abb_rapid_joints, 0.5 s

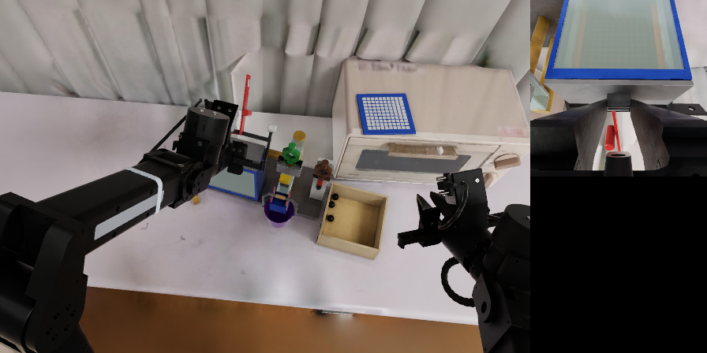R joints -14 58 34 -8 -25 -14, 328 -244 252, 83 24 -50, -27 96 0, 22. L joints -22 105 64 -3 -5 -3, 463 98 161, 68 -17 -71, 23 97 -1, 24. Camera 38 2 822, 48 3 -87, 6 -100 0
T_ROB_R: MoveAbsJ [-13.8,57.8,34.0,-8.0,-25.5,-14.3], vmax, fine, tool0;
T_ROB_R: g_MoveTo 21.9;
T_ROB_L: MoveAbsJ [-22.2,104.8,64.2,-2.7,-5.0,-3.0], vmax, fine, tool0;
T_ROB_L: g_MoveTo 23.6;

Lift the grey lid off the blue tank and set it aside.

T_ROB_R: g_MoveTo 22.0;
T_ROB_L: MoveAbsJ [-16.3,99.4,64.2,-8.3,-0.8,1.5], vmax, fine, tool0;
T_ROB_L: g_MoveTo 0.0;
